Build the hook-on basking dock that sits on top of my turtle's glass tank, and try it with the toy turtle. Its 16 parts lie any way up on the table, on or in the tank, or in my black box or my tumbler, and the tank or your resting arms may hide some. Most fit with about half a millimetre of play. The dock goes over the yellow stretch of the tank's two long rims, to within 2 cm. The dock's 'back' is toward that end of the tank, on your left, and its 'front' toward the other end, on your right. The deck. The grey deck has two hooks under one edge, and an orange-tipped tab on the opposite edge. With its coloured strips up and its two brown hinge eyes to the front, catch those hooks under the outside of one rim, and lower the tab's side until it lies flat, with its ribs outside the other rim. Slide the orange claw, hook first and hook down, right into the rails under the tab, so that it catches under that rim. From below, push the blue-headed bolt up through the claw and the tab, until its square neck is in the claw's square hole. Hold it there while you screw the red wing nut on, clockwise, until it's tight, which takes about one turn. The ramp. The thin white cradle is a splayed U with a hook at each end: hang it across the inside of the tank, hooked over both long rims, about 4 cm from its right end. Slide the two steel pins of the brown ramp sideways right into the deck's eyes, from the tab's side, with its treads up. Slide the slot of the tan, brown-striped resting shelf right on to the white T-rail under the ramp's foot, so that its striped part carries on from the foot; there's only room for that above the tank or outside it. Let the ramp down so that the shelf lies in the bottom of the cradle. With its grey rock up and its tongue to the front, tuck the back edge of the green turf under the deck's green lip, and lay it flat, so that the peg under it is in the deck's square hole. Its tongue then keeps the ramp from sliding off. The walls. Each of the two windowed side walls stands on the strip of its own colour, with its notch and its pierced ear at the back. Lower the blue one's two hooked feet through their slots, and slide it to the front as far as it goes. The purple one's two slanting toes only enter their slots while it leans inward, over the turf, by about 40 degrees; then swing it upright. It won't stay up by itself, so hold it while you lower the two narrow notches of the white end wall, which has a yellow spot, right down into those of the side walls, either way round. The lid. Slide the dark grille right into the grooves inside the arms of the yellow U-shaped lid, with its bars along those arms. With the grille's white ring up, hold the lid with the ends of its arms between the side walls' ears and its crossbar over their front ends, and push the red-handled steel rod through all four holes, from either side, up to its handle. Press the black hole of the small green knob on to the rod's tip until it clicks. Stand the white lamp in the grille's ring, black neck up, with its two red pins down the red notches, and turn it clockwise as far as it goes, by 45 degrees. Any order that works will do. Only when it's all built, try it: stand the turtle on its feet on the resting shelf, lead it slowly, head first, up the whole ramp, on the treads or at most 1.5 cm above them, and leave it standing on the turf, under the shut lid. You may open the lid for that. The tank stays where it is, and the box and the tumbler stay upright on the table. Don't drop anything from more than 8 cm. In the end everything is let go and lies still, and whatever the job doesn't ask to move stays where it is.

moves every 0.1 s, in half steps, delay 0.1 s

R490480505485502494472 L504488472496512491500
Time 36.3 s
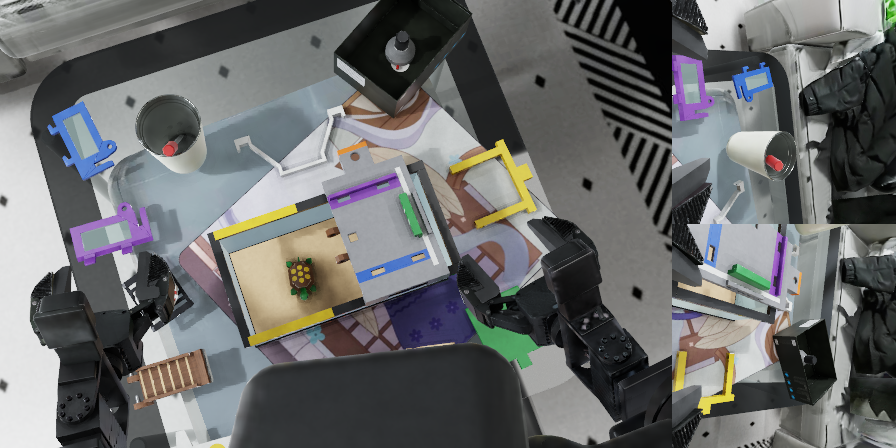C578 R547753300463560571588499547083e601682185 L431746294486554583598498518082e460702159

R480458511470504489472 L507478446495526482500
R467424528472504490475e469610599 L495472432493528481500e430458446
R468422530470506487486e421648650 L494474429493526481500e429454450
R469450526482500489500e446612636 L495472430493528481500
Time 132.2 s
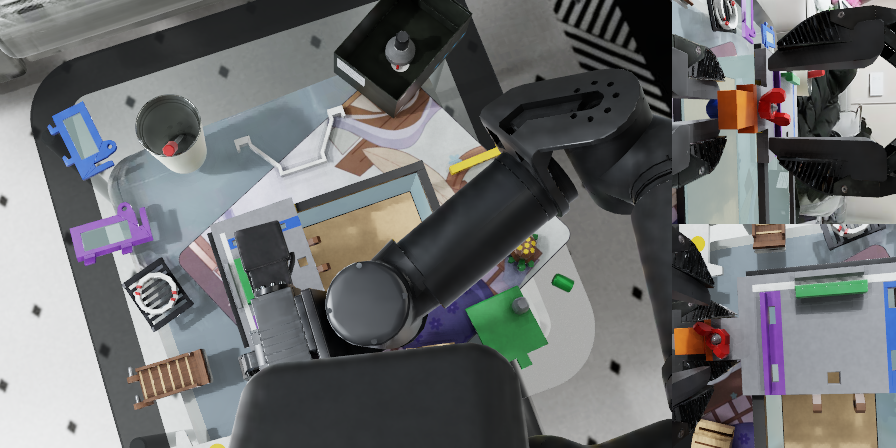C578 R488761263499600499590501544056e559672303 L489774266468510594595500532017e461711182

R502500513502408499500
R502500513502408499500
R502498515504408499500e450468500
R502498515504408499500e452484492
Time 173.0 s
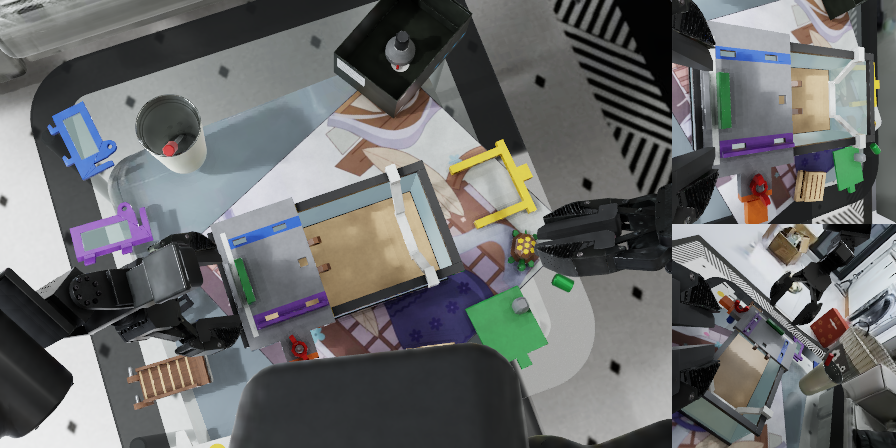C578 R554720291412547500529555578016e641622248 L466755281559578519530500405068e393671201

L459508469
L464516473501500498500e496488470
L457524469502500494500
L440536457501498498500
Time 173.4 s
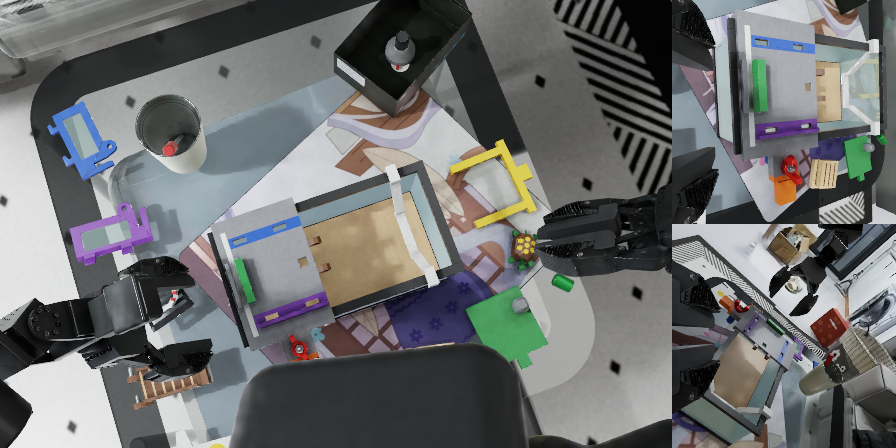C578 R554720291412547500529555578016e641622248 L458759274561577519530499405068e391666194

L462522472
L470530475501500498500
L465540471
L452556459499500498500
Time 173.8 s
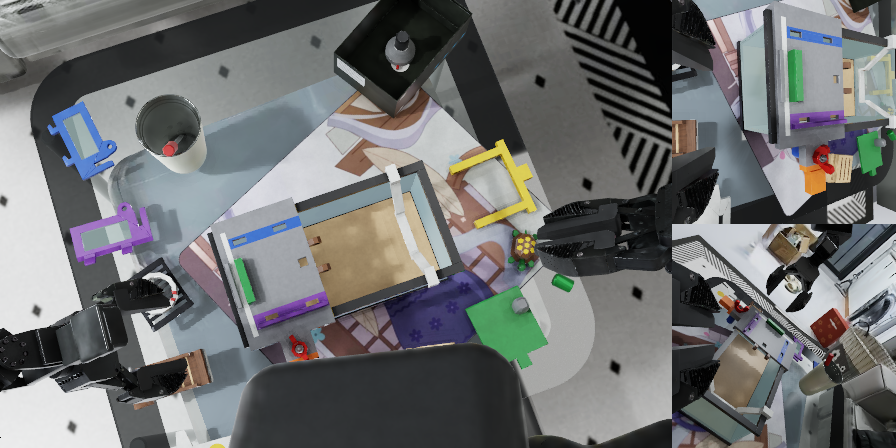C578 R554720291412547500529555578016e641622248 L450765269563575520530500405068e391665190

L470534473
L472536473
L469542472501502496500
L461552463
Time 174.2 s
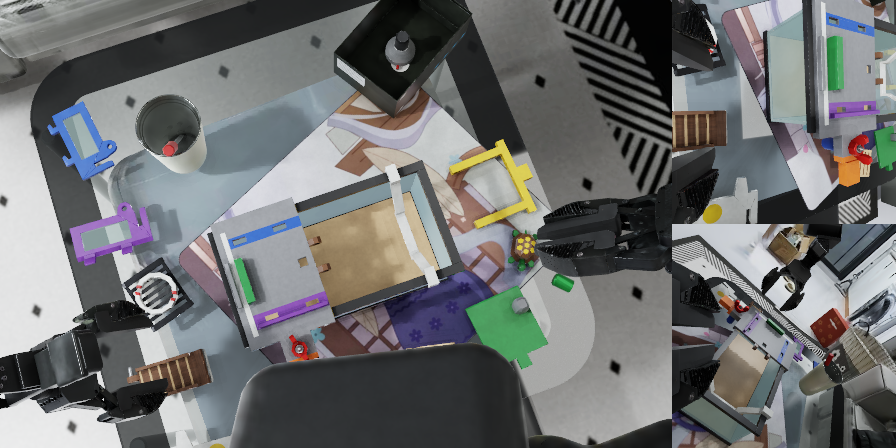C578 R554720291412547500529555578016e641622248 L443772264564574520530500405068e391667189

L474536476
L478526481501500498500
L480524482
L480528477499500498500
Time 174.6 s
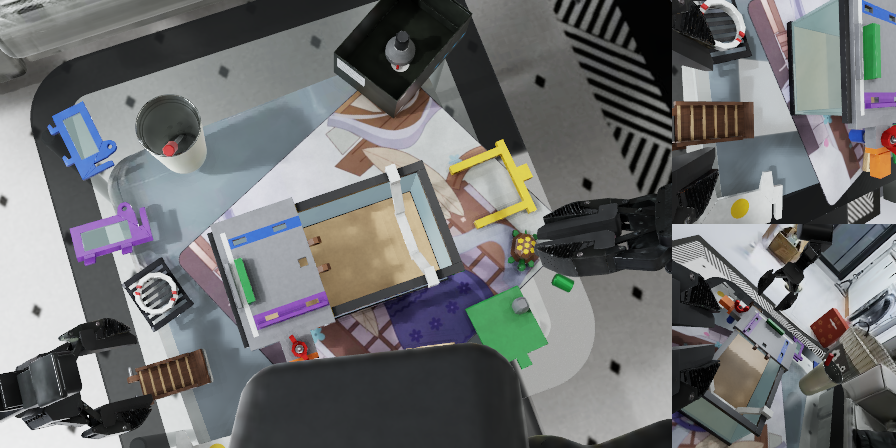C578 R554720291412547500529555578016e641622248 L438779259565573521530500405068e393670189

L486522483
L489518488
L490514491
L493512490
